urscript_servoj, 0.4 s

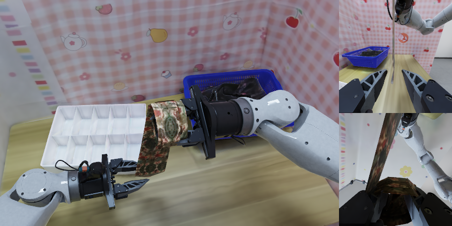R joints -52 -36 50 -105 -119 13 -53, 384 -16 406, 0 98 18, -94 6 -34, 29. L joints 40 -42 -16 -75 -58 -16 -60, 424 29 147, -1 -99 -16, -100 1 0, 35. Camera 96 47 800, 61 -17 -78, -27 -96 0
servoj([-0.9072, -0.6237, 0.8733, -1.8356, -2.0806, 0.2266, -0.9307]) # right
rq_move(160) # right
servoj([0.6908, -0.7412, -0.2842, -1.3033, -1.0064, -0.2842, -1.0448]) # left
rq_move(143) # left

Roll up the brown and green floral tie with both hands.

rq_move(144) # right
servoj([0.6910, -0.7551, -0.2791, -1.3148, -0.9958, -0.2747, -1.0205]) # left
rq_move(145) # left
